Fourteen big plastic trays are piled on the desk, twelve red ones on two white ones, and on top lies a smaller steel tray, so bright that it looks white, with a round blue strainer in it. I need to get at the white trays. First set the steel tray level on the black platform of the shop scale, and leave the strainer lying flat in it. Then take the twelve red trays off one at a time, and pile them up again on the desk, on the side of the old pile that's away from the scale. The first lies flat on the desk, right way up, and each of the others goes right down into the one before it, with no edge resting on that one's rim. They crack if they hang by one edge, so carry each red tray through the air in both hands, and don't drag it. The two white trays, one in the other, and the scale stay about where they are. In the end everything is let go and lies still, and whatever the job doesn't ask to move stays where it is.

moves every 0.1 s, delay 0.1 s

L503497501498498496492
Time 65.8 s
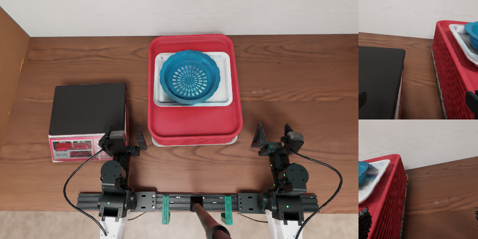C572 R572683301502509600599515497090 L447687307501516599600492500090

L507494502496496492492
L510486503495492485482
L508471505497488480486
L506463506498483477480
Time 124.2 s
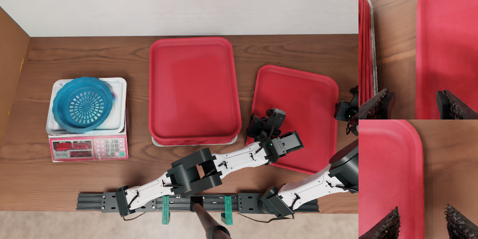C572 R657712330525574563596487477038 L571708321509555583593525474037

R515428514511501492500 L506445502501500491500
R516431515512501490500 L508448502502500490500
R515420515513501490500 L507436501502500490500
R512429512511501492500 L505445500501500492500
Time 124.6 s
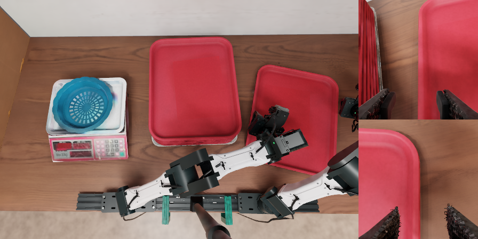C572 R658706331525573563596487477038 L571702321509555583593525474037

R508427515512500490500 L501445502502500490500
R501428517513500490500 L494450502502499490500
R487437520512499492500 L480458503501499492500
R478443522511499492500 L467468505501498494500
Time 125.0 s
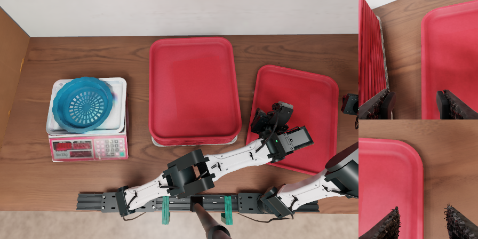C572 R655699333524572565597486479038 L571693321510554583594522474037

R472451520510500493500 L461476508500497495500
R470461516509502495500 L459481509500496496500
R472465515509503495500 L460483508500497496500
R473465515509504496500 L461483507500497496500
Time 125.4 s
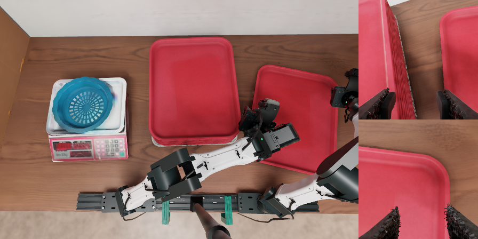C572 R642695339522571567598484485038 L558691323508554584595521478037

R473464516509504496500 L461483507500498496500
R473463517510504496500 L461483507501498496500
R474463516510504496500 L461484507501498497500
R473464516510504496500 L462485506500498498500
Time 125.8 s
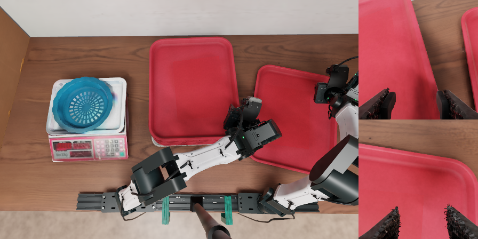C572 R626696344519572567598483490038 L543691325505554584596520482037

R473464517511504496500 L462486506500498498500
R473465518511504497500 L462487506500498497500
R473465518511504498500 L462487507501498497500
R473465518511505498500 L462488507501498497500
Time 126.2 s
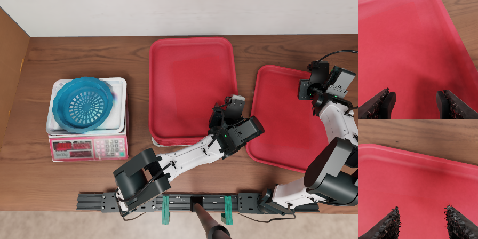C572 R614696348517572568598482494038 L532691327502554584597520485037

R473464518511505498500 L462489506
R473464519511505498500 L462489505500499498500
R473464520512505499500 L462489505
R474464520512505499500 L464490506500499498500
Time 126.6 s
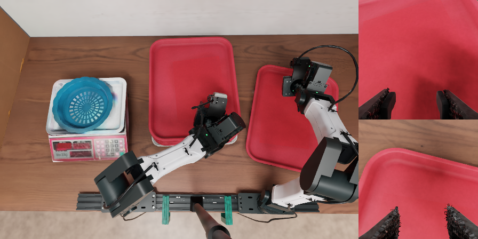C572 R600697352515572568598481498038 L518691328499554584598519489037

R473465521512505500500 L464491505500499498500
R472467522512505500500 L464492505500499498500
R472467523512505501500 L464492505
R472468525511505501500 L464492505501499498500
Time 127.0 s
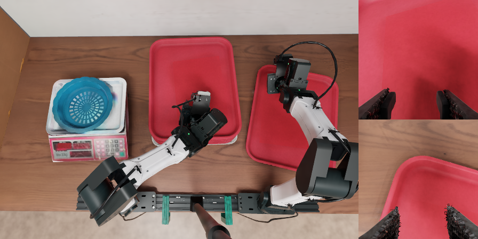C572 R587697355514571569598480501038 L505691330496554584598519493037

R472469528511505501500 L464493505
R472469530511505502500 L465494505500500499500
R471469530511505502500 L464494505500500499500
R470469530511505502500 L465494505500500499500
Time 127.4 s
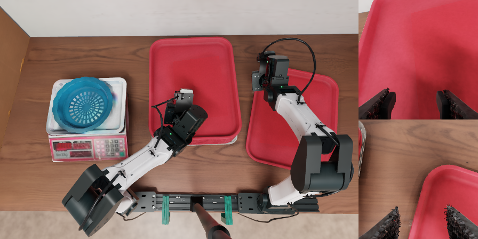C572 R572697360512571569598478505038 L490691333492554584598518497037

R470469530511505503500 L466495504
R469469529511505503500 L467495504500501499500
R469469530511505504500 L467495504500501498500
R468469530511505504500 L468495504
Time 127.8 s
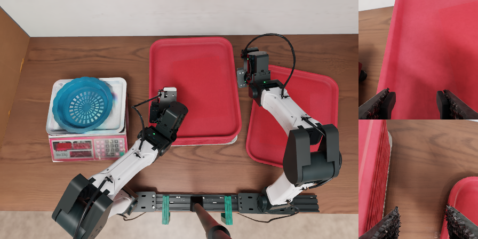C572 R561698364511571570597477507038 L478692334489554583598518501037

R476469527511505504500 L476495504501502498500
R482473524510505504500 L483499503501503499500
R479480522509503506500 L487503502501503499500
R480481519508502507500 L491501501
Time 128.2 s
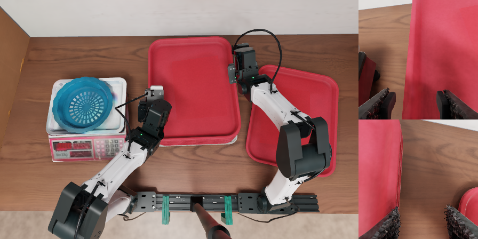C572 R555697368516569571596474504038 L469693335488554583598517503037

R481487516508501507500 L497503500500503499500
R481491514507499508500 L501503501501503498500
R480495513506498509500 L500507501
R480499511505498509500 L499509501
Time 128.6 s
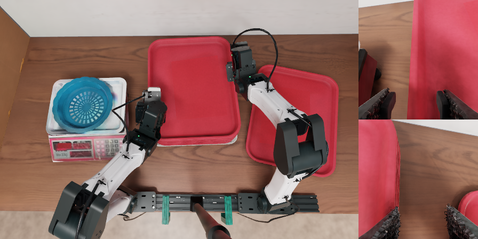C572 R555697370519566573596472501038 L467695335489554584599517502037

R480501509504498509500 L500510501
R480504507503497508500 L500510500
R479506505502497508500 L500509501
R479509505502496508500 L499509501
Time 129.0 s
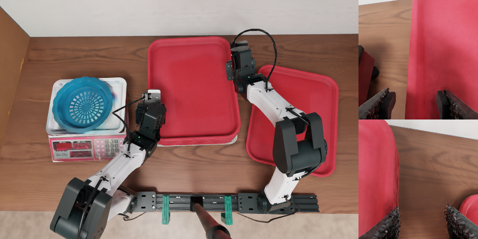C572 R555697372520564574596472499038 L467698335489553584599516502037

R479509504501496508500 L500507501
R479509503500496508500 L500504501
R479509502500496508500
R478509502500496508500
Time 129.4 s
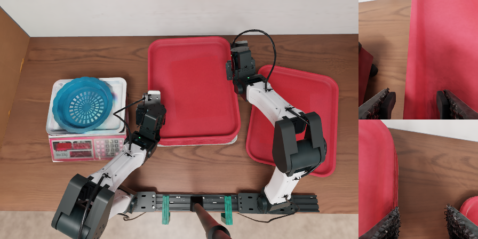C572 R555697372520563575596472498038 L466700335489554584599517502037

R479509502500496508500
R479509502499495508500
R479509502499495509500
R478509502499495509500
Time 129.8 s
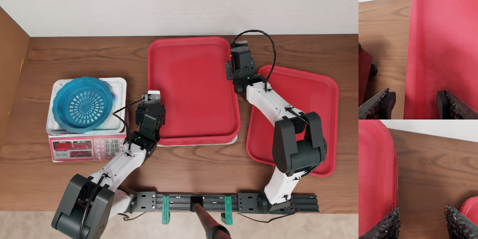C572 R555697372520562575596472497038 L466700335490554584599516501037

R478509502499495509500
R478509502499495509500
R478509502499495508500
R484503502499495509500
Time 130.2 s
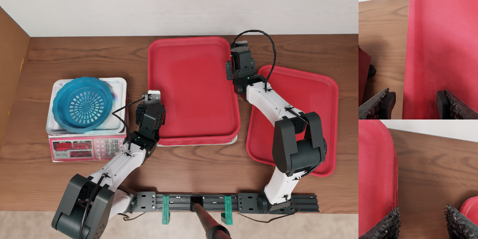C572 R555697372520562575596472497038 L467700336491554583599516500037

R490497502499495509500
R496489503500495509500
R501480503500495509500
R500469504501496508500
R497457507504497507500
R489450511507497507506
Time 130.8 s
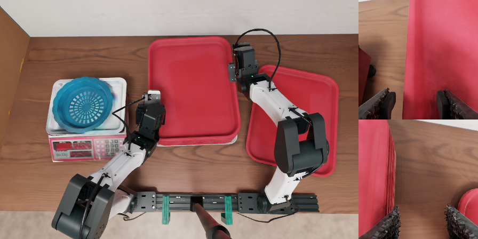C572 R557699370518569570596473502038 L467700336491554583599516500037

R484444514510498507506
R482446515512499508500
R482449515513500508500
R482454514513500508500
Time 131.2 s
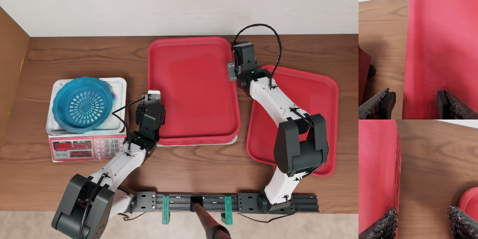C572 R555697369517572568596473505043 L467700336491554583599516500037

R480455514513500508500
R478456514513500508500
R479457514512500509500
R486457514512501508500
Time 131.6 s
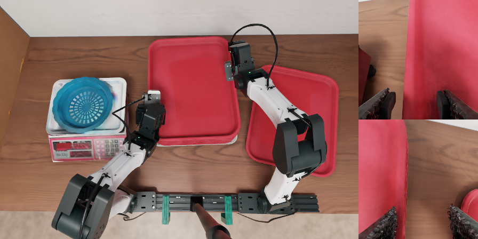C572 R551696369515571569596473507043 L467700336491554583599516500037

R498457516512504508500
R501458516512504507500
R501458516512504507500
R501458516512504507500
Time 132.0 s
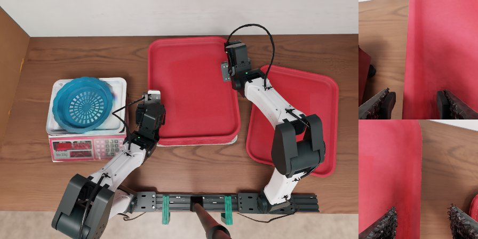C572 R549695369513571569596475508043 L467700336491554583599516500037

R501463514511503506500
R502471509508502505500
R502479504505501503500
R502487502503501501500
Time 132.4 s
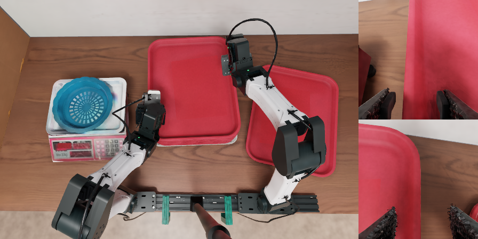C572 R547688372511566574598479504043 L467700336491554583599516500037

R503494501
R503500501
R503501501
R503501501
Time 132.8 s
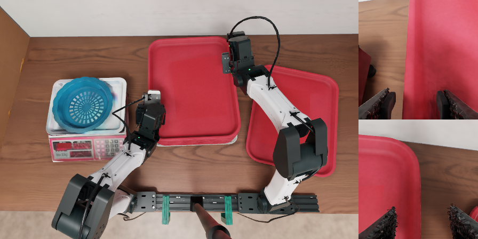C572 R547686373510565576598480504043 L467700336491554583599516500037

R502501500
R501502500
hold
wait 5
R500504504 L499498496
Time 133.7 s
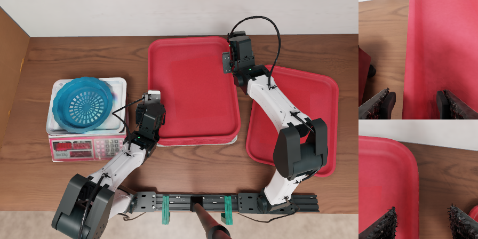C572 R548685373511565576598480503043 L467700336491554583599516500037

R499506508 L499497493
R498514513 L497497488501499501500
R498526517498499500500 L497496482
R499539513496499499500 L496500483
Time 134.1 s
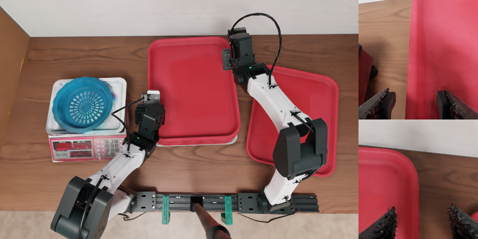C572 R547683376511562578598481502043 L466699335490553584599516501037

R500543506495499499500 L499504487
R499538502496498499500 L501506491
R500538498495498499500 L502506491
R500543494492498498500 L503505492
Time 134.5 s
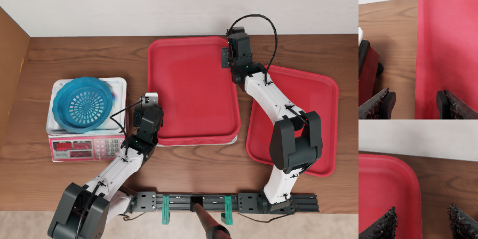C572 R547686380510559580598481501043 L464699333489553584598517503037

R500546493491498498500 L503505492
R500544494492498498500 L503505492
R500543494492498498500 L502505492
R500543493492498498500 L502503494
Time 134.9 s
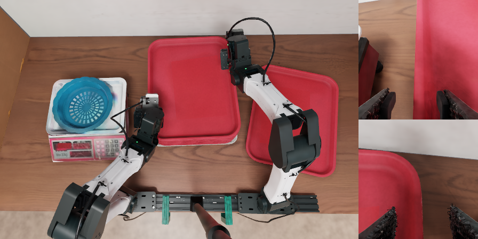C572 R547690380511559580598481501043 L465700332489553584598517502037

R500541493492498498500 L501501496
R500538492492498498500 L500501498
R500535492493498498500
R500533493493498498500
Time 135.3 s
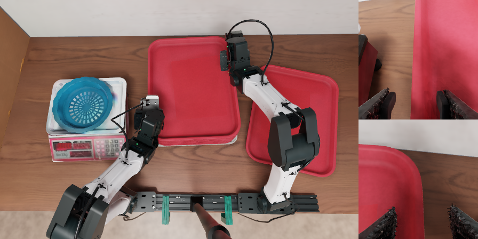C572 R547692380511560580598481501043 L465700331489553584599517502037

R501533492492498498500
R500532493493499499500
R500528493494499499500
R500518496496499500500
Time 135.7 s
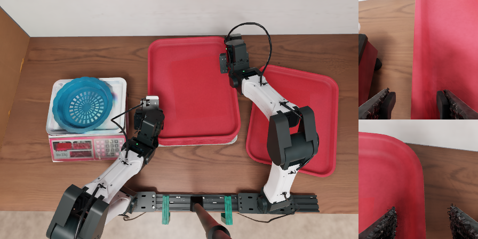C572 R547697379511563577598479503043 L465700331489553584599517502037

R499505499
hold
hold
R498501500499500500477 L502500500499500500483
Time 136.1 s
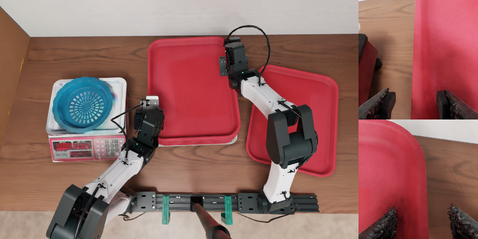C572 R547700378511564576598479503043 L465700331489553584599517502037

R497501500500500500477 L503501500499500500483
R497500500500500500470 L504499501500500500471
R498500500500500500480 L504498502501500499479
R499499500500500499485 L501498502501499500486
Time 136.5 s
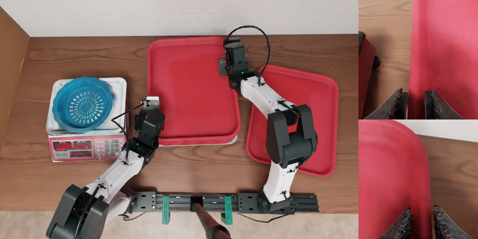C572 R547700378510565576598481504016 L465701330490554583599516502014

R499499500500500499485 L501498502501500501486
R498499500500500499485 L502498502501500501486
R498480506505500500490 L503482507505499500490
R497460512510501501490 L504466512509499498490
R498450508506501500490 L503452509506499499490
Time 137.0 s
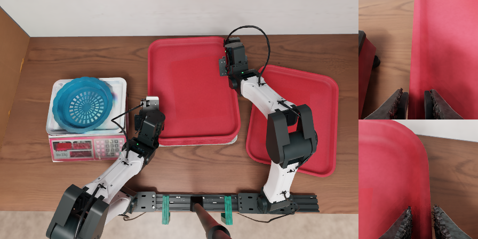C572 R547700378510565576598481504016 L465701330490554583599515502014

R500440503503500499490 L503438505503500500490
R505438502504501499490 L506438505504501501490
R511439500506501498490 L511446506505501500490
R525445497508502498490 L524458506507503500490
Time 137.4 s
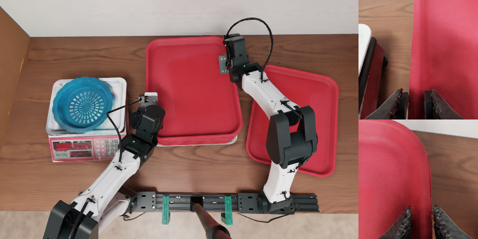C572 R547695377508571570598483506016 L465691328488559580598517502014

R537450493509503497490 L534465506508504499490
R544455490509504497490 L540471504507504499490
R547464487508504497490 L542478503505504499490
R546470486507504497490 L542482503504504500490
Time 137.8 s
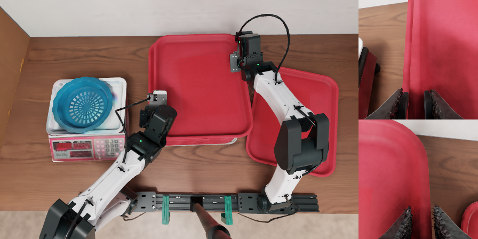C572 R557690374510570571598483503016 L474686328491556582599517499014

R544471486507504497490 L541484502504503500490
R544469487507504497490 L541483502504503500490
R544468487508503497490 L541483502504503499490
R543468487508503497490 L541483502504503499490
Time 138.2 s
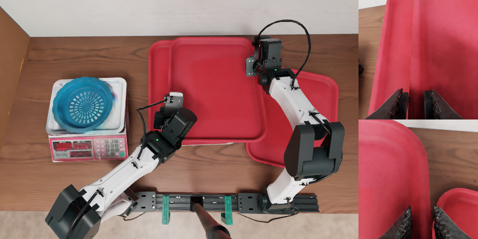C572 R571691369513570570599483499016 L487686326494557582598517495014

R543469487508503496490 L541484501504503499490
R543469487508503496490 L541485501504502499490
R542469487508503496490 L541486501504502499490
R542469487508503496490 L542486501504502499490
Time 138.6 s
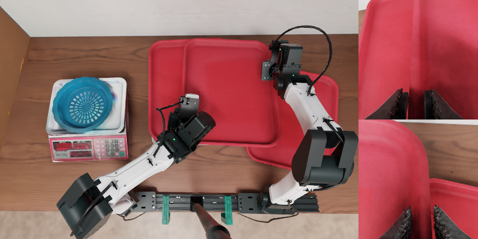C572 R585691364515570569599484495016 L499686324497557582598518491014

R542469487508503496490 L542486501505502499490
R541469487508502496490 L541486500505502499490
R541470487508502496490 L541486500504502499490
R540470487507502496490 L541486500504502499490
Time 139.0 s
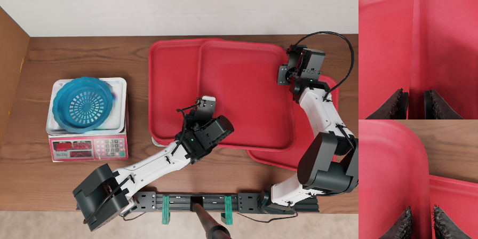C572 R599691359518570569598484491016 L512687323500556583598517488014

R541470487507502496490 L541487500504502499490
R541470487508502496490 L542487499504502499490
R541470485508502496490 L542487499504502499490
R541471485507502496490 L543488499504502499490
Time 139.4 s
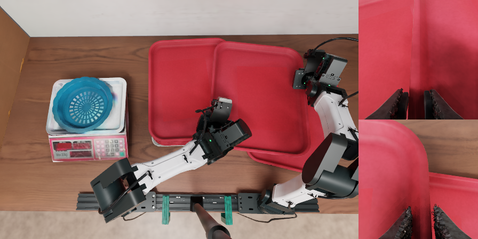C572 R615692354520570568598485487016 L526687321504556583597518484014

R541470486507502495490 L542489499504502499490
R540470488507502495490 L542489499504502499490
R539470489507501495490 L542489499504502499490
R538471491507501495490 L542490499504501499490
